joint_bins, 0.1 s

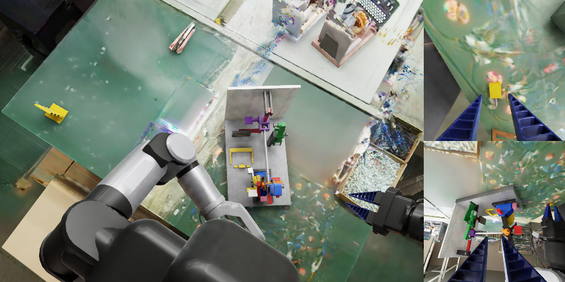R joints -46 -63 29 -64 -118 85 -11, 404 -238 208, 1 70 -72, -99 -12 -12, 23. L joints -64 15 -91 -108 50 81 -96, 138 -46 19, -1 0 -100, 96 -28 -1, 43. Camera 118 25 1130, 24 15 -96, 53 -85 0

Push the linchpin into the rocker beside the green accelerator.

128 128 128 128 128 128 128 60 128 128 128 129 128 128 128 98
